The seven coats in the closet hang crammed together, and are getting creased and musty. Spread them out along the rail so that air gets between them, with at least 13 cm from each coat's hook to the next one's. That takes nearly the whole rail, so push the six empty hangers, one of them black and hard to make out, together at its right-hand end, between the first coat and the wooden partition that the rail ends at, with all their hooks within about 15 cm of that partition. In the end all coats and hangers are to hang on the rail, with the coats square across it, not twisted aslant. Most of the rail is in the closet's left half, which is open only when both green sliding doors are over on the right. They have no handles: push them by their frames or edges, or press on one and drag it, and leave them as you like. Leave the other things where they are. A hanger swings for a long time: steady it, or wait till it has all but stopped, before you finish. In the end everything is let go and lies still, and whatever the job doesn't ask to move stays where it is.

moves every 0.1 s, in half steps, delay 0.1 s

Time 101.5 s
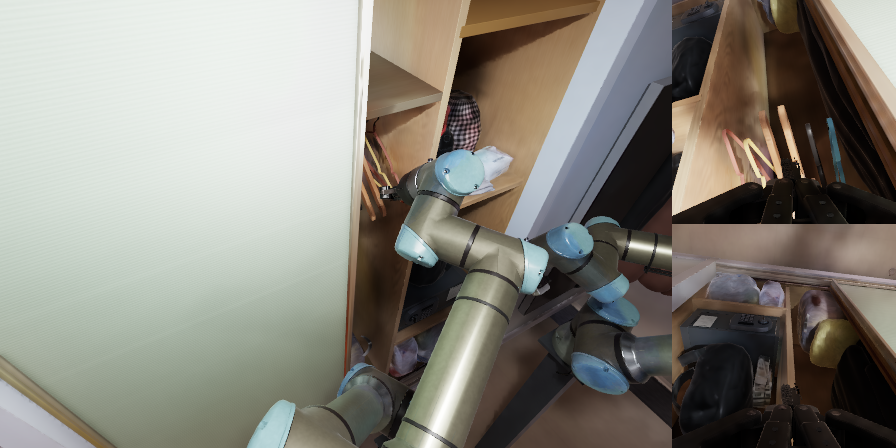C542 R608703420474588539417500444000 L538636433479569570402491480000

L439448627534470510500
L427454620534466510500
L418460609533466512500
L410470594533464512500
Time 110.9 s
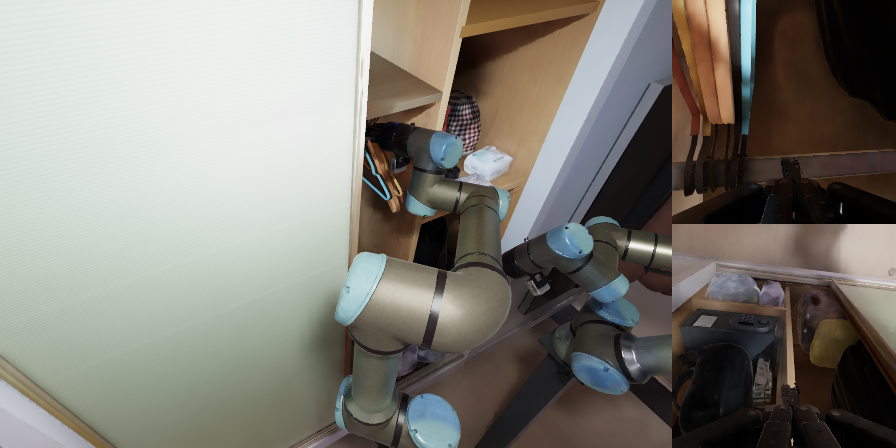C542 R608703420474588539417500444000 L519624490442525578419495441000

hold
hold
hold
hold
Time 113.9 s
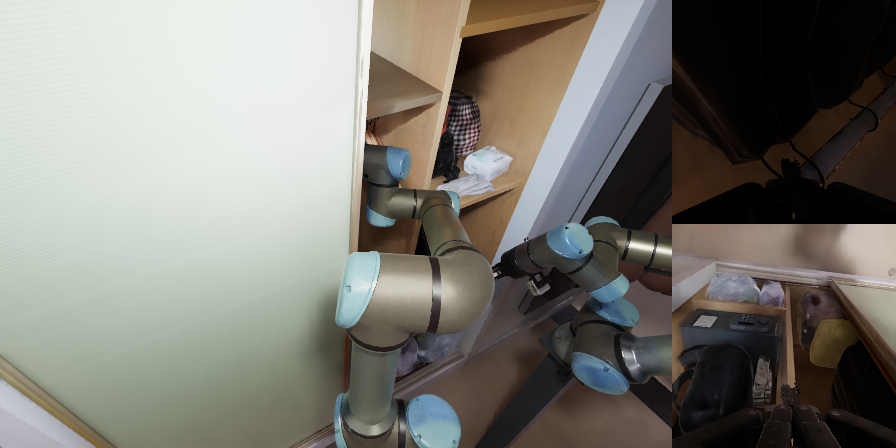C542 R608703420474588539417500444000 L472629472412515545455444431000

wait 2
L490504505
L477504509
L469504511
L469502511
L480502509
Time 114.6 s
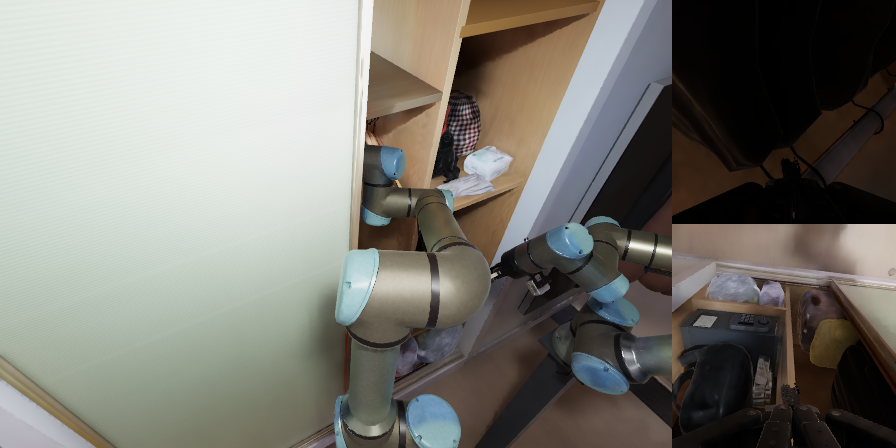C542 R608703420474588539417500444000 L468630473412515545455443431000

L482502510
L479506510
L471508515
L479506510
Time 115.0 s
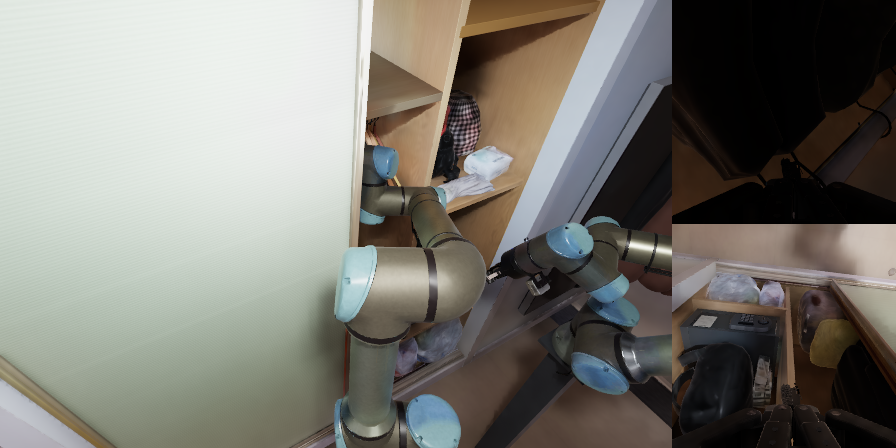C542 R608703420474588539417500444000 L464631475412515545455443431000

L491502506
hold
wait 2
L508500510498506499500
L517500518498512499500
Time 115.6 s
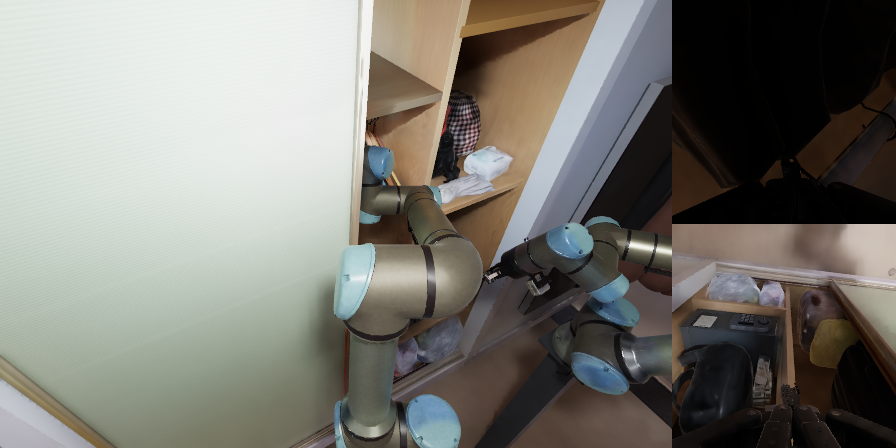C542 R608703420474588539417500444000 L462632476412515545455443431000

L515500517498510499500
L517498514498510499500
L522500514498512499500
L531500518499516497500
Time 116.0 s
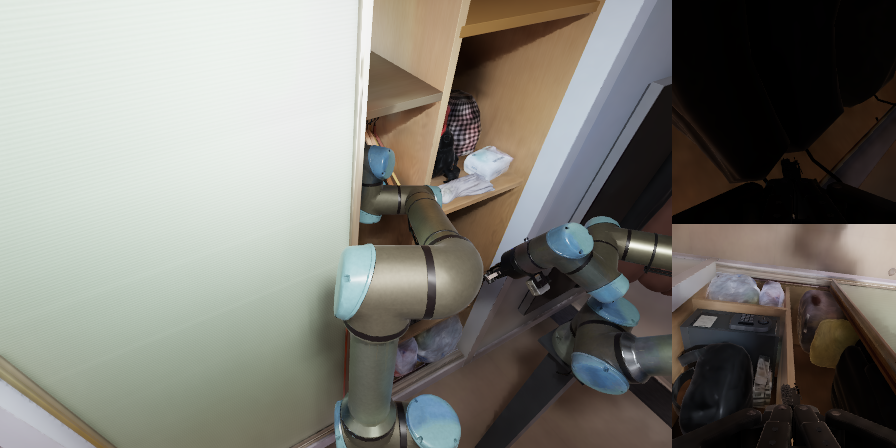C542 R608703420474588539417500444000 L465632479415516551450443435000

L531500518499516497500
L525500514499512497500
L524500515498514499500
L525502514498514499500
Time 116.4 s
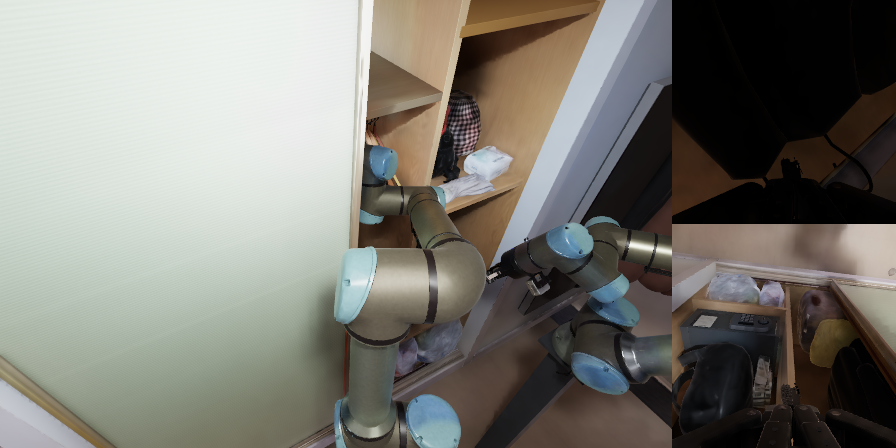C542 R608703420474588539417500444000 L470632482420517558444443440000

L530500517498516499500
L530500517498516499500
L525500516498514499500
L526500515498514499500
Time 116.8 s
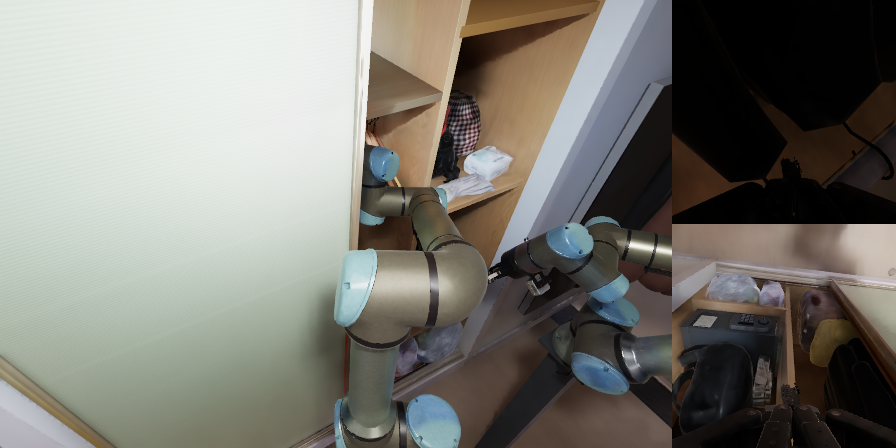C542 R608703420474588539417500444000 L475632486426519565438443446000

L526500515500514500500
L530500517500516500500
L530500517500514500500
L525500514500512500500
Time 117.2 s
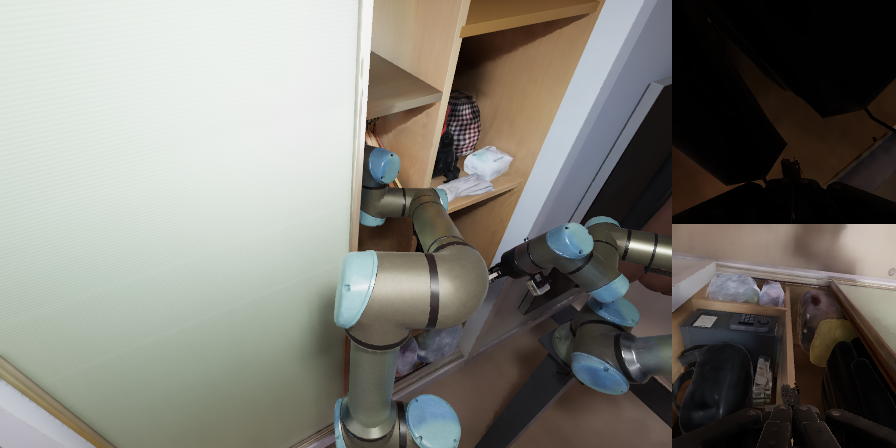C542 R608703420474588539417500444000 L480632489433519571433443452000

L525500514500512500500
L526498515500514500500
L530500517500514500500
L520500510500510500500
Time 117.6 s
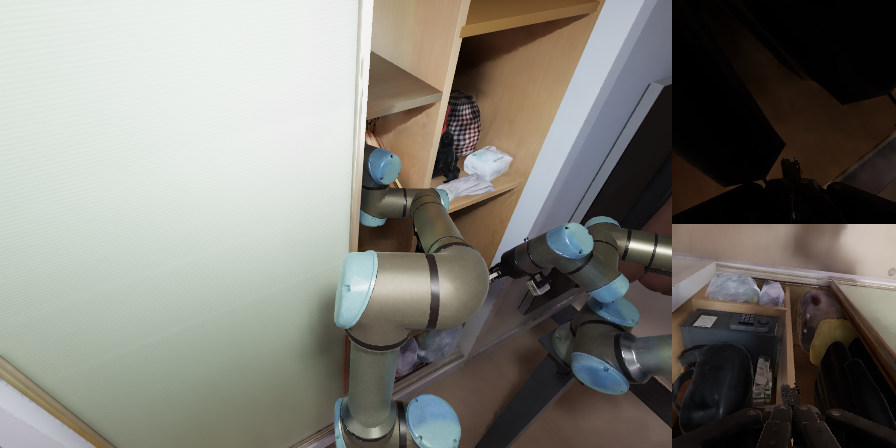C542 R608703420474588539417500444000 L484632492439519577429443458000

L508500505
hold
hold
hold
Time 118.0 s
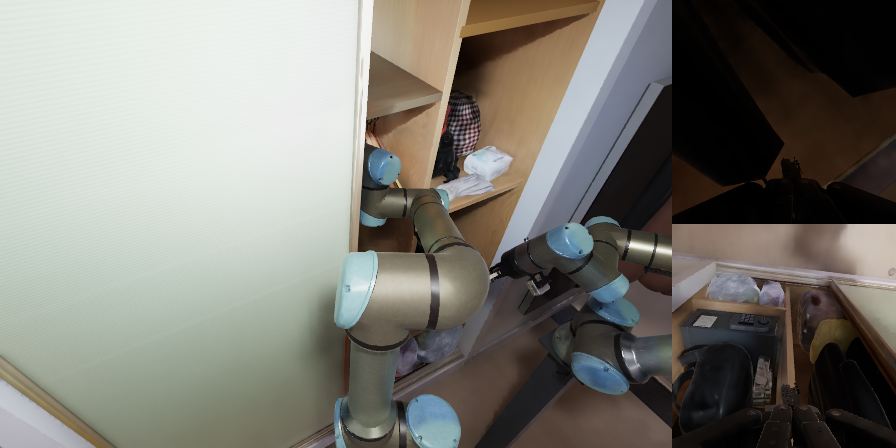C542 R608703420474588539417500444000 L486632493441519579428443460000

R500500500500500500540 L505498489501498498500
R500500500500500500540 L510494478502496497500
R500500500500500500540 L513492468503496495500
R500500500500500500540 L513492468502496494500
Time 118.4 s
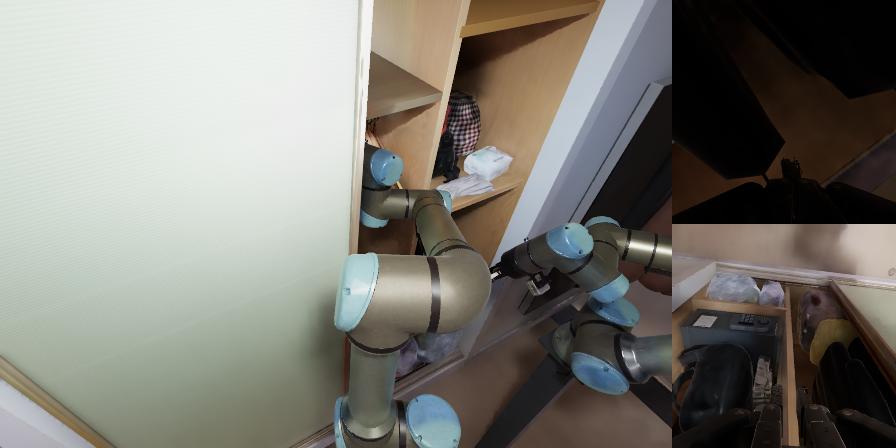C542 R608703420474588539417500444020 L487632490440519578428445458000

R500500500500500500540 L515494469502496494500
R500500500500500500540 L514494471503496495500
R500500500500500500536 L510496478
R500500500500500500524 L509492482503494495540
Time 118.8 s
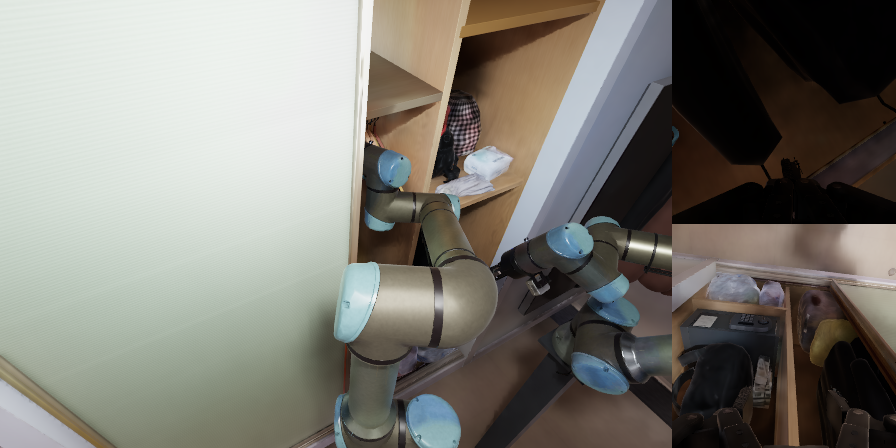C542 R608703420474588539417500444069 L490630485439520577427448456000

R500500500500500500511 L514488483505492492540
L516486482508490488540
L515486484509492489529
L511490486505494492517
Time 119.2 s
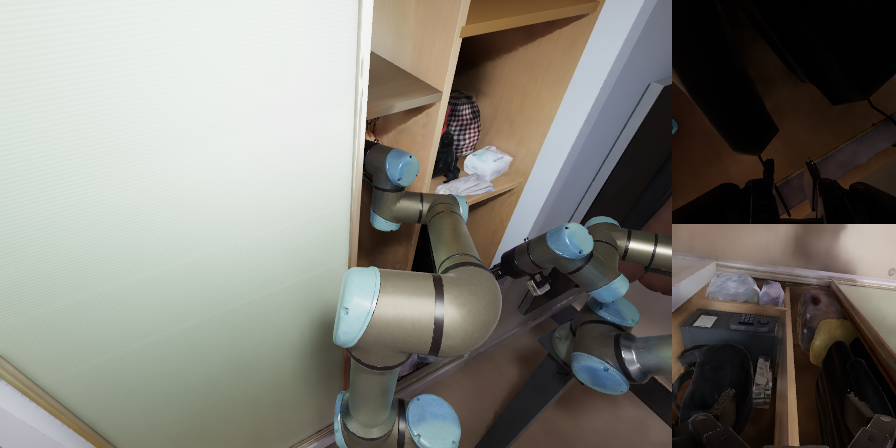C542 R608703420474588539417500444087 L492628482437520575427453451034

L511492486505494492500
L508494488504496493500
L509494489504496493540
L508494491503496495540
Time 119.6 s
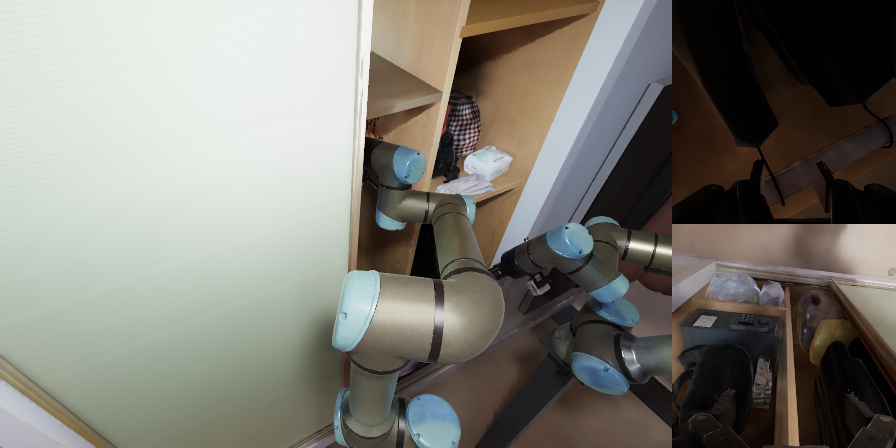C542 R608703420474588539417500444087 L494627480435521573426459447045

L509494489503494495540
L505494492503496495529
L505494492503496495516
L504494493
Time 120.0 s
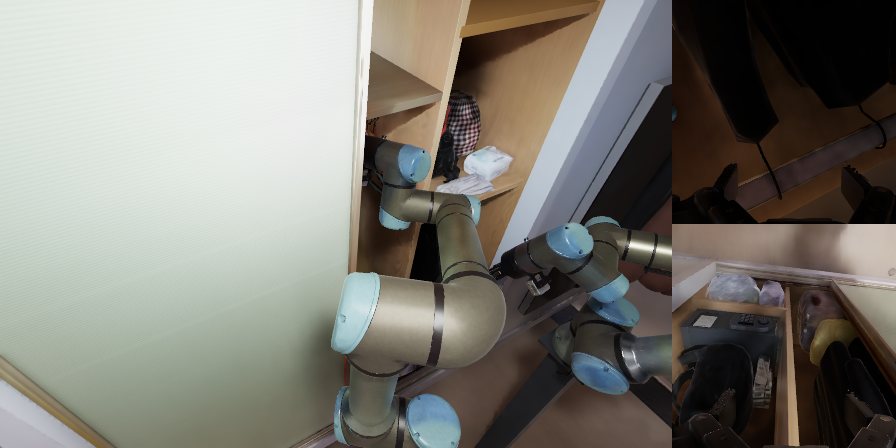C542 R608703420474588539417500444087 L495626479434522572426462444086

L507494493504496498500
L504494493
L506496494502498497500
L503498495502498497500
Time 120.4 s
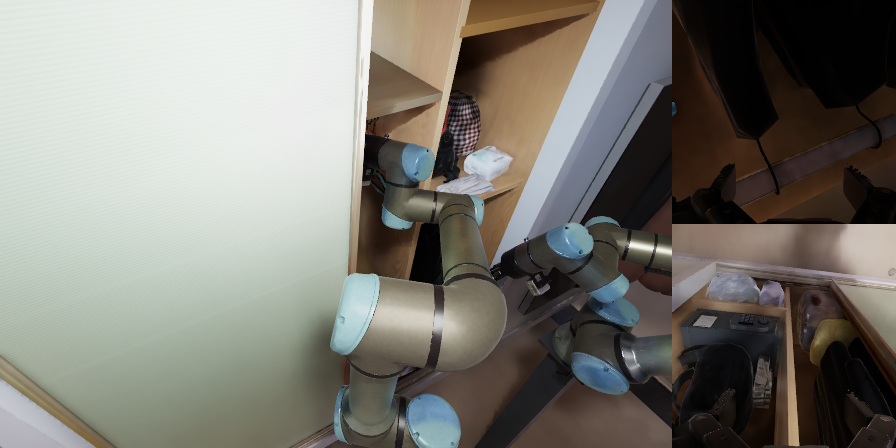C542 R608703420474588539417500444087 L496625478433522571427464442087

L503498495
L503496495502498497500
L503496495
L503498495502498497500
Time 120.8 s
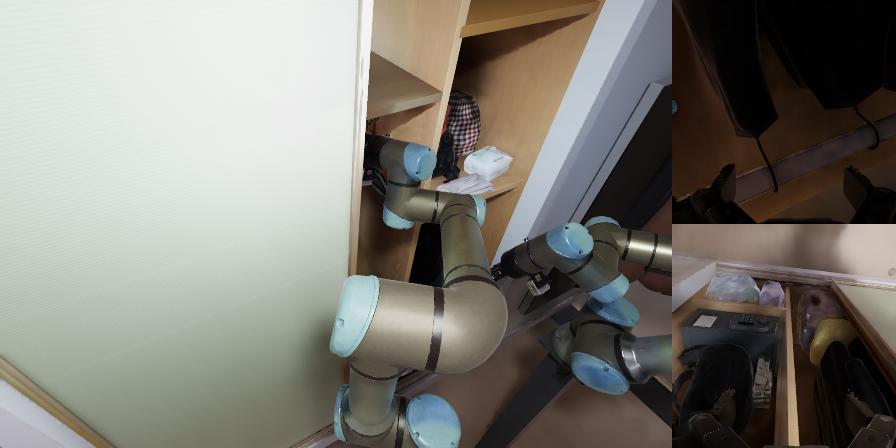C542 R608703420474588539417500444087 L497625477433522571427466441087

L503496495
L503496495504496498500
L503496495
L503498495
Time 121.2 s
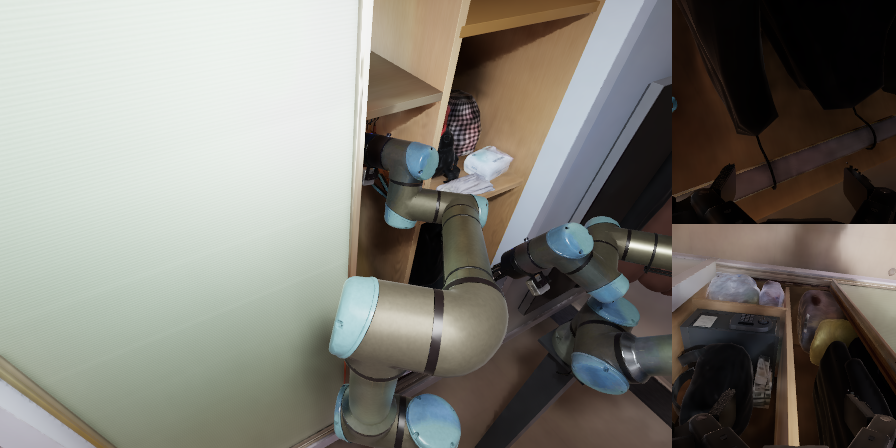C542 R608703420474588539417500444087 L497624476432522570427468439087

L505498496501498498500
L502498497
hold
hold
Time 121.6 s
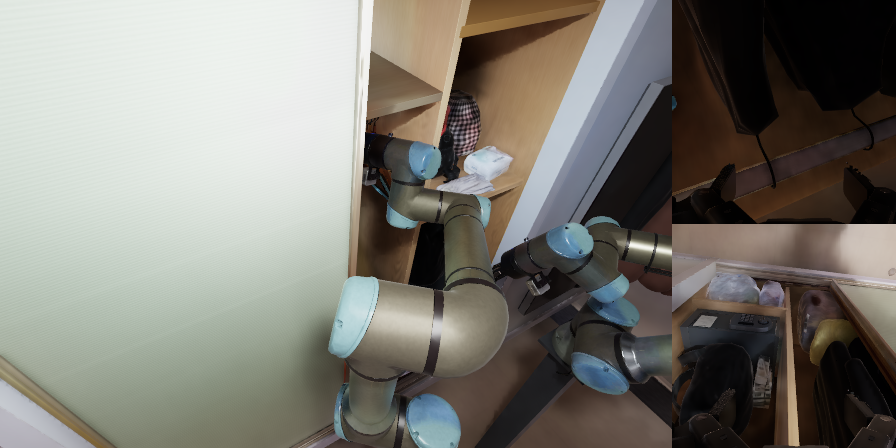C542 R608703420474588539417500444087 L498624476431522569428469438087

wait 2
L506498499499502497500
L518498498498506496500
L538494496496510495500
L559494490493514493500
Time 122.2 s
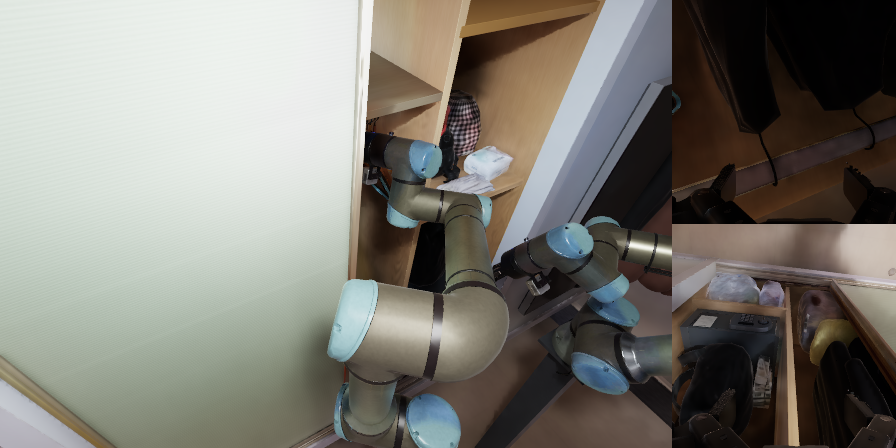C542 R608703420474588539417500444087 L500623475433524570426470440087

L575496484489520491500
L588500474488524490500
L597504465484526487500
L603508452483526486500
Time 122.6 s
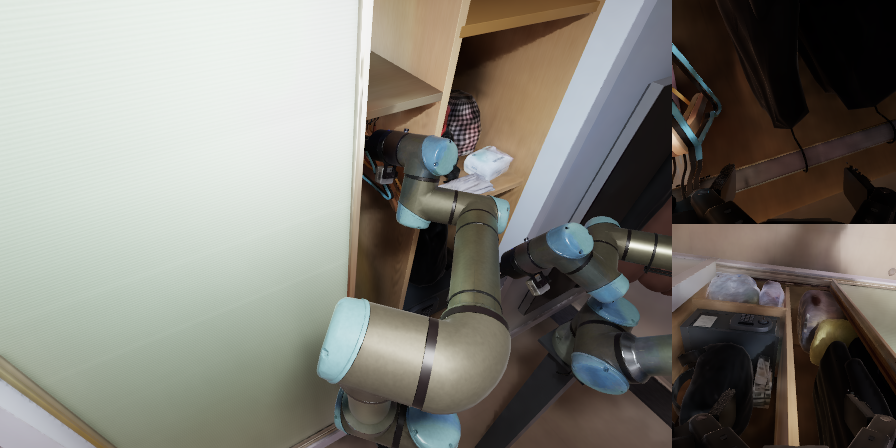C542 R608703420474588539417500444087 L514622472444532576417471452087

L604514439479528484500
L601520425479528484500
L594528413476526485500
L585536402474524485500
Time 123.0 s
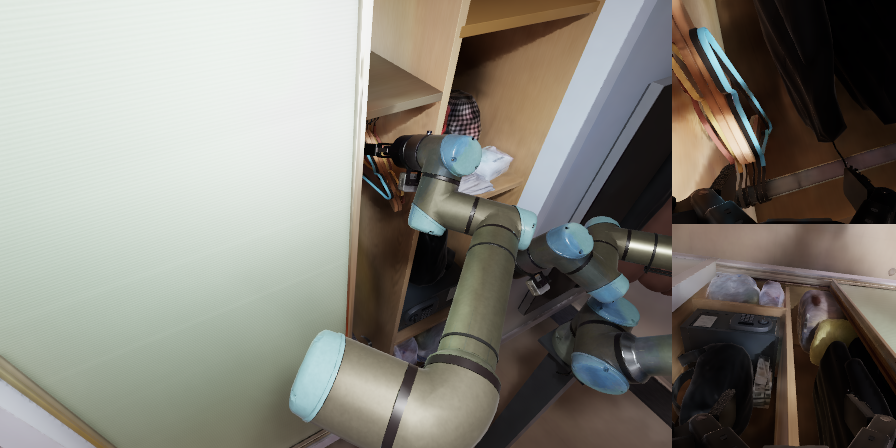C542 R608703420474588539417500444087 L532625460462547579408474471087

L573542397473524487500
L561546392473522487500
L548548393476520489500
L537548395475516491500
